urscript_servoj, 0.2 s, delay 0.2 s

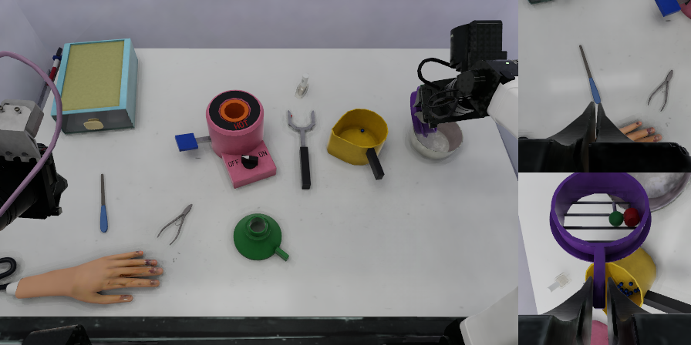R joints 0 100 81 -40 14 83, 441 -311 158, 53 -24 -81, -85 -12 -52, 10. L joints 7 45 51 -42 10 8, 247 318 221, 82 -6 -57, -8 -100 0, 0. Camera -35 16 727, 51 -1 -86, -1 -100 1
servoj([0.0057, 1.7482, 1.4182, -0.6896, 0.2409, 1.4480]) # right
rq_move(228) # right
servoj([0.1254, 0.7850, 0.8892, -0.7245, 0.1753, 0.1354]) # left
rq_move(255) # left

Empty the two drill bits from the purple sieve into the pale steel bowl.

servoj([-0.2219, 1.6630, 1.2860, -0.5258, -0.2305, 1.4521]) # right
rq_move(255) # right
